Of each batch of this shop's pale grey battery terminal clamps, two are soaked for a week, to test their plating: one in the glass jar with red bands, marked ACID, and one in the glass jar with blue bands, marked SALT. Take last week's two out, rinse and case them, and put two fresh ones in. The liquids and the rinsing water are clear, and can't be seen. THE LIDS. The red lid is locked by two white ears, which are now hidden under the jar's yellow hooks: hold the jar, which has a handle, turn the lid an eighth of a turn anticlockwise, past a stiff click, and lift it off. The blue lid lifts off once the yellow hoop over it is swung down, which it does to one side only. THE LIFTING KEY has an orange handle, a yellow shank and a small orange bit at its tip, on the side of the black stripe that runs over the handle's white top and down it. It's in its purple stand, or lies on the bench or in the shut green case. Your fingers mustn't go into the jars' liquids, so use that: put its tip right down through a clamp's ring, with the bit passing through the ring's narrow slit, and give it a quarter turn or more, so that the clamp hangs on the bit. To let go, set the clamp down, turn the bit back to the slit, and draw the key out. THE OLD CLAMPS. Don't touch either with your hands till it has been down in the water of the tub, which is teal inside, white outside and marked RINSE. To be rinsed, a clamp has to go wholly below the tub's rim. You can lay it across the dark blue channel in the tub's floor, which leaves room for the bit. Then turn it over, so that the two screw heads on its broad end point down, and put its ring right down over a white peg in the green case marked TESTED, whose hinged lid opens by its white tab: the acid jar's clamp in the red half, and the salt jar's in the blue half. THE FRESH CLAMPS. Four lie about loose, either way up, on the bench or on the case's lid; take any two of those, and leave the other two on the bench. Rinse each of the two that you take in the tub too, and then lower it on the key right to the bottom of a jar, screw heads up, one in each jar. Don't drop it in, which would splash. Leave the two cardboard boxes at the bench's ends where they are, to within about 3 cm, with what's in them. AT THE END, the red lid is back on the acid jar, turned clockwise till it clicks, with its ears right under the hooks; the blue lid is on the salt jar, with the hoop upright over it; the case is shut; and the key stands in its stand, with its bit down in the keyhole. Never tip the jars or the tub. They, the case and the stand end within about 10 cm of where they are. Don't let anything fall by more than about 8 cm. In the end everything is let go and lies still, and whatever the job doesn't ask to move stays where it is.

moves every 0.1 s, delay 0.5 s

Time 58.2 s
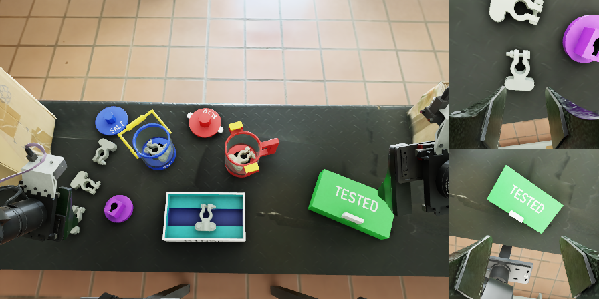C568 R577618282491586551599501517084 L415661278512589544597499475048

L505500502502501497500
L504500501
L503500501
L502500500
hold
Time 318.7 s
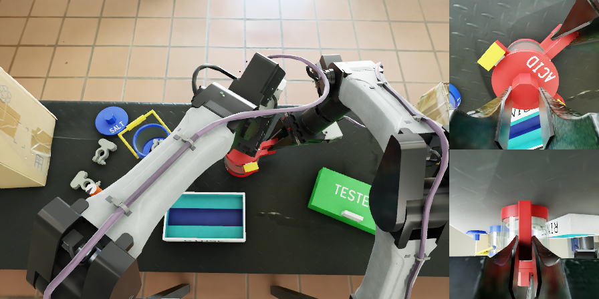C568 R531662317452586485527499404014 L514647314523591536586498449030

L500496502501494499500
R501502500 L501496503501494499500
L501496503501495499500
R505491497498502499500 L498486498499496500500
R509479494496501499500 L494477493498497502500
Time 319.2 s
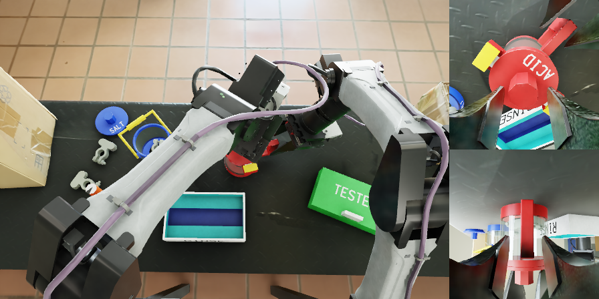C568 R531662318452586486529501404040 L514648313524591532581499441052

R511465497498500500500 L486465496498497502500
R514453500501500500500 L478458498498498502500
R515440493507498501500 L458456507497495502500
R513429485512495502500 L441456515496492502500
R514417477520490500500 L427461523496490502500
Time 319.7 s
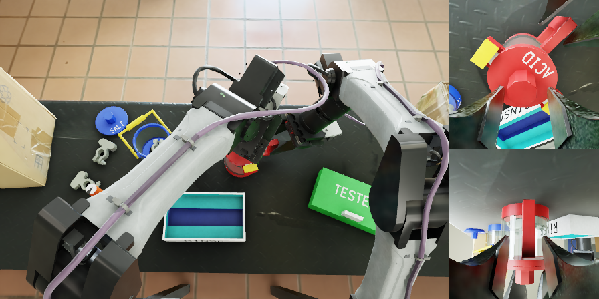C568 R531661318452586486529501404040 L513647312524592531583498444052

R517410476526485498500 L424467523496491502500
R527425471528478491500 L426482521496493503500
R537444467527473484500 L427494520495494503500
R545472461522469477500 L427505520495494503500
R550489459519466472500 L426507523496493502500
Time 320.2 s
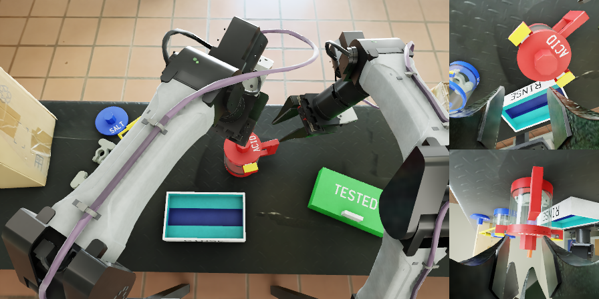C568 R535638319451587500533519408040 L496628319519593533589498455052

R552497458519464469500 L427515524496493502500
R553502457518464468500 L430522526496493502500
R553502457519463468500 L436536522493494502500
R553501462522463469500 L441546520491495501500
R552501467525462471500 L446554518491496501500
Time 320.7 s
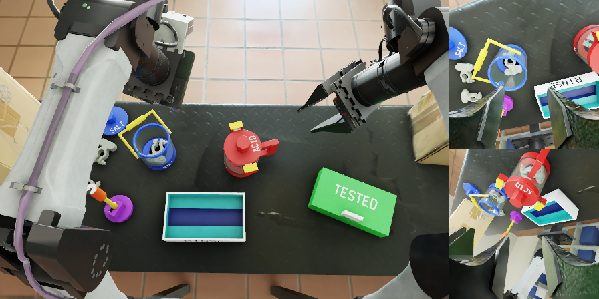C568 R546618311463591518565539435040 L465626330510594532596500471052

R550500472527462473500 L449557519491496501500
R547500476527465475500 L458551520495497501500
R545500478527468477500 L464545523499498501500
R537500485522476481500 L476536513500500501500
R530499490518482485500 L485530508501501501500
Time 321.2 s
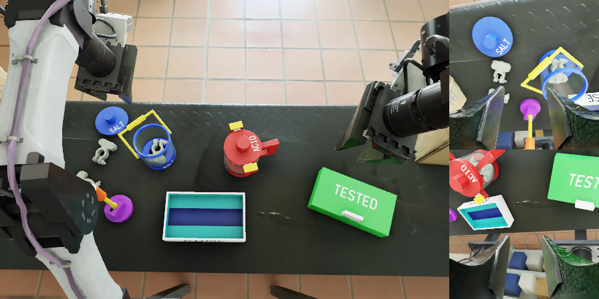C568 R560618294481595526593526474040 L441640338504597523599500484052

R517499501512487490500 L490520505
R510501505508491493500 L493515503
R505501508506494495500 L492507504
R505501506505497496500 L493506503
R504500505505498497500 L493506501
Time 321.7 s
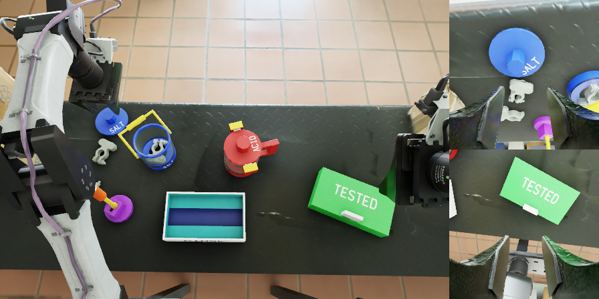C568 R574618281490588546599507509040 L431658342504599516599498489052

R504500505504499497500 L493506501
R503499504504499498500 L493506500
R503499503503500499500 L495504500
R502499502 L497504499
L499504499
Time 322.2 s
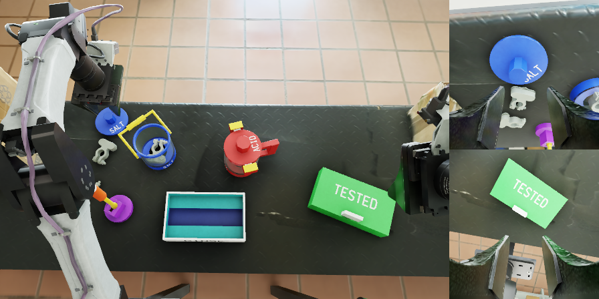C568 R576618281490587549599502517040 L430660342503599516599498488052

L501503499
L501502499
hold
hold
hold
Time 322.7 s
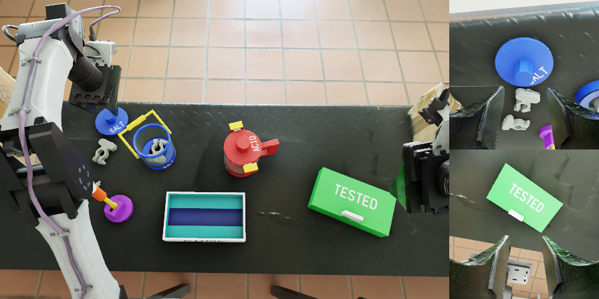C568 R577618282491585552598500517040 L429661343503599517599499487052

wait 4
L499507502
L498514504501500501500
L498518504
L498518504
L498514504
L499512504502500500500
L499506503
L499501504
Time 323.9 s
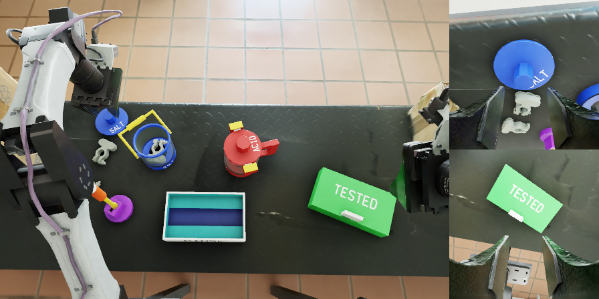C568 R577618282491585552598500518040 L429665342503599516599499487052

L498498504
L499498502
L499498502
L499498501
L499498501
